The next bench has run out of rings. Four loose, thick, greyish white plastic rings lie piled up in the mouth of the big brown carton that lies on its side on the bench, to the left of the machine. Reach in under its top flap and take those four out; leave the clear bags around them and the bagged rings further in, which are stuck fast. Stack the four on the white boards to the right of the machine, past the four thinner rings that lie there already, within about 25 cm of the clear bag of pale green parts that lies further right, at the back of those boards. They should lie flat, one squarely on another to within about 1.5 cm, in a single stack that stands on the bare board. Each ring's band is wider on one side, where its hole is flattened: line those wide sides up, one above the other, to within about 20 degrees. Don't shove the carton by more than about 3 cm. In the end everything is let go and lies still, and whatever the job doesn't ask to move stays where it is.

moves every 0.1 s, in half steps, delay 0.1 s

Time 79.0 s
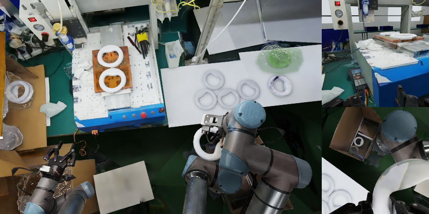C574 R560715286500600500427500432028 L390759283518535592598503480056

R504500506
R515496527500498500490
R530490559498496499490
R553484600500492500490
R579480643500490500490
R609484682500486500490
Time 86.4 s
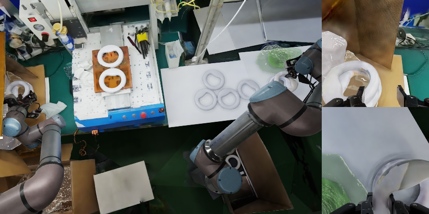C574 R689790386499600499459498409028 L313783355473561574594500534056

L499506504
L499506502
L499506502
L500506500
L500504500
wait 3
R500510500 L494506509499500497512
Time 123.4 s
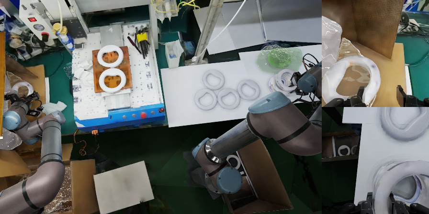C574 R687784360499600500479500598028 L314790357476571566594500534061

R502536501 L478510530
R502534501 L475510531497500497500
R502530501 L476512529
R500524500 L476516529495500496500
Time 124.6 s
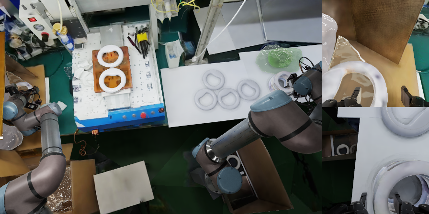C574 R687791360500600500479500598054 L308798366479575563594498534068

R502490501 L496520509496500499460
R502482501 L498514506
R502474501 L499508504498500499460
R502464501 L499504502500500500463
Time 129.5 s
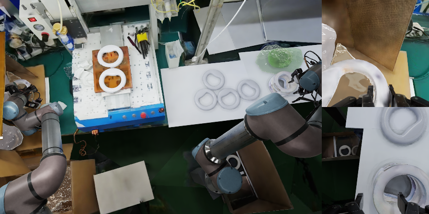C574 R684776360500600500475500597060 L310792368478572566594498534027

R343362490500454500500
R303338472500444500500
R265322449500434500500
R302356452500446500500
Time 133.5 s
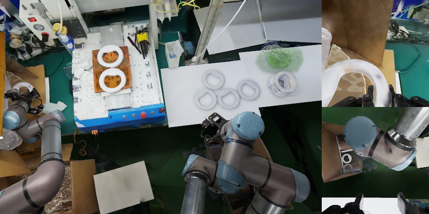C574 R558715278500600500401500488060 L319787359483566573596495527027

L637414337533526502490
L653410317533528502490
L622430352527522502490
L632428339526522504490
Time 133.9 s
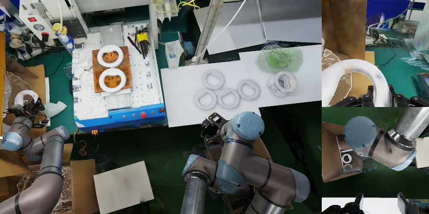C574 R558715278500600500401500488060 L335777341491556582598492516027

L643426326528524505490
L662418301530526505490
L630434338524520505490
L640432325524522505490
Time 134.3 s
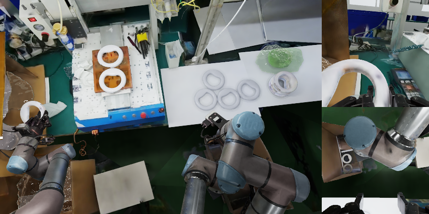C574 R558715278500600500401500488060 L349770324498547588599492507027

L646434319523522507490
L658432306525524508490
L625446345519518505490
L624448347519518505490
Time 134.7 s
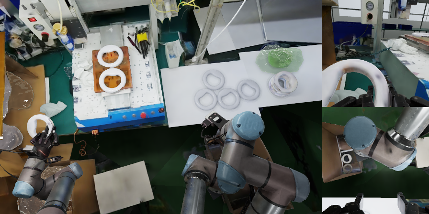C574 R558715278500600500401500488060 L369761300506537593600495496027

L618454353517516507490
L614456358517516507490
L601462374515514506490
L579470402511510504490
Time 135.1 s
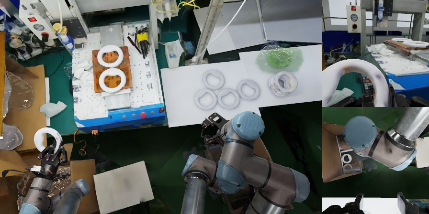C574 R558715278500600500401500488060 L383755282512530594599498488027

L552480434507506503490
L531488460
L514492480
L506496490
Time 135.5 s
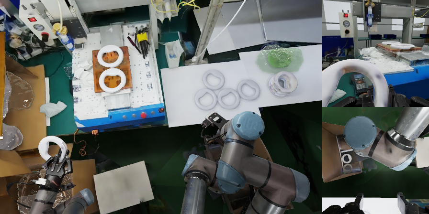C574 R558715278500600500401500488060 L391752273515527595599500485027

L502496494
L501498496
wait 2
L504498501
L514498514498504499490
L530498533496510500490
L553498557493518502490
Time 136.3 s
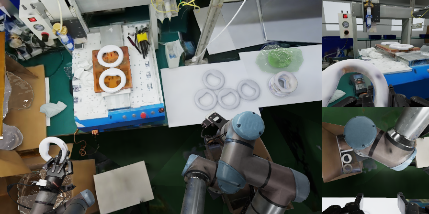C574 R558715278500600500401500488060 L392752273515527595599500484027

L578498580490524503490
L607496600488532504490
L636494613483538506490
L669490622480546507490
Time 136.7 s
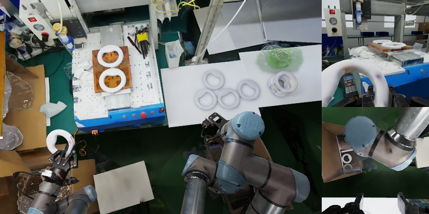C574 R558715278500600500401500488060 L400752281524531592597500475027

L701484624479552509490
L733480619478556513490
L689482587483544511490
L711478576482548512490
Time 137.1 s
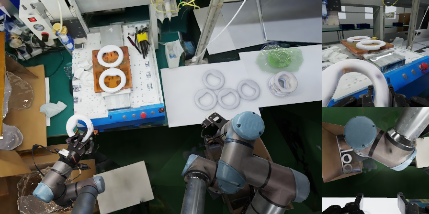C574 R558715278500600500401500488060 L422751296540540582590500456027

L734472560482552514490
L774464545478560517490
L723470529483548515490
L743464509483552517490
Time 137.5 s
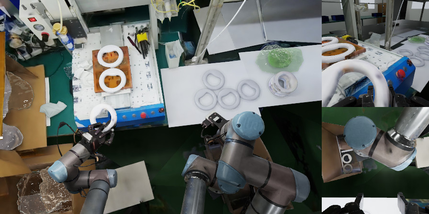C574 R558715278500600500401500488060 L450748305554549569578500438027

L759458486484556519490
L707466480488546515490
L730458457488552519490
L742452431488556521490
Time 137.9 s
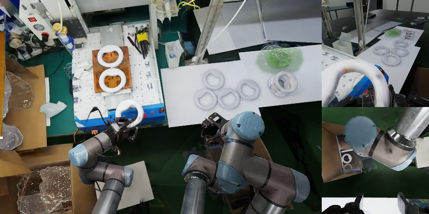C574 R558715278500600500401500488060 L478744305563557552563501423027

L691460440491544518490
L705454415490550520490
L708450392492552520490
L715444367491558522490
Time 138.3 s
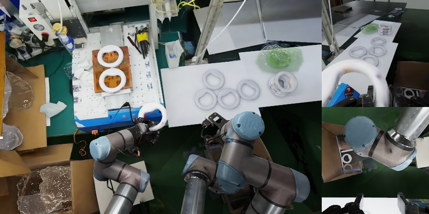C574 R558715278500600500401500488060 L504739297568564536546501411027

L668454390493546519490
L658452375495548519490
L644452369495546519490
L637450358496548520490
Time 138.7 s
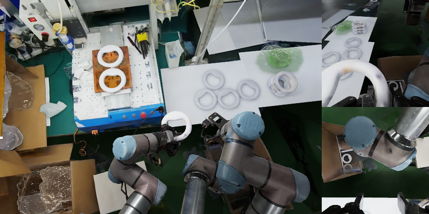C574 R558715278500600500401500488060 L526733283568571519526501403027

L623450357497546518490
L603454369498540516490
L579462387499534513490
L554472416500524511490
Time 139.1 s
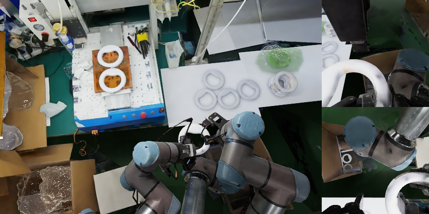C574 R558715278500600500401500488060 L542728267564576505507501400027

L534482447500516506490
L519488469500508504490
L508492484
L506496491
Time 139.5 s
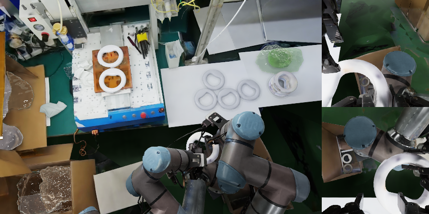C574 R558715278500600500401500488060 L547725259562578500499501400027

L501496496
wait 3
L500490504499500497490
L500482511
L498476516
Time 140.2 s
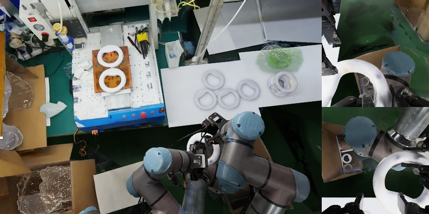C574 R558715278500600500401500488060 L547725258562579500499501400027

L496472522499500497490
L495472524
L495470524497500497490
L496468522
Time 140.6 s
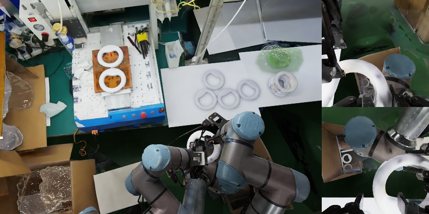C574 R558715278500600500401500488060 L547721260563578500499501400027

L497466518
L499466514
L498466510
L500468506
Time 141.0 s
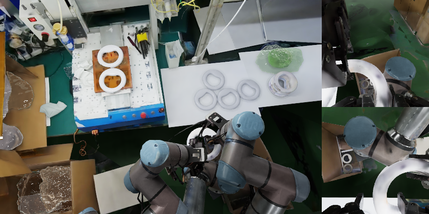C574 R558715278500600500401500488060 L546718262564577499499500400027

L499472504
R500500500500500500460 L499480502
R500500500500500500460 L499488502
R500500500500500500460 L499492502
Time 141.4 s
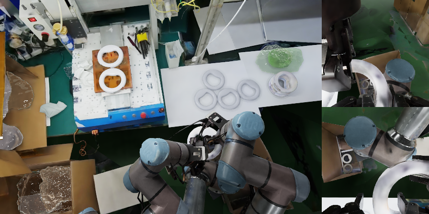C574 R558715278500600500401500488060 L546714263564577499499499400027

L499496502
R500500500500500500460
R500500500500500500466
R504500501501500498472 L499498502501500498528
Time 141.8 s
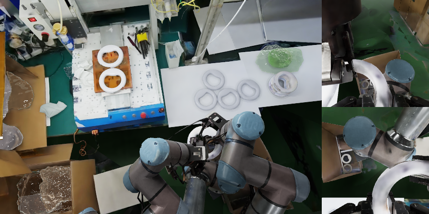C574 R558715278499600500401499488028 L546713263564577499499499400027

R504500501501500498472 L499498502501500498528
R504500501501500498472 L497494501501500498528
L496492500501500498528
L489484500500500500521
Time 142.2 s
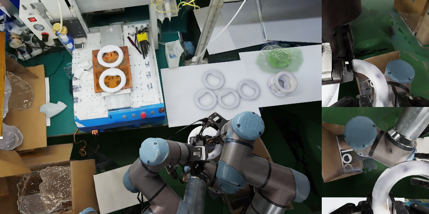C574 R558715278500600500401500488028 L546713263564577499499500400042

L487476499
R503500499 L483468500
R507500498 L483462500
R507500498 L485470500
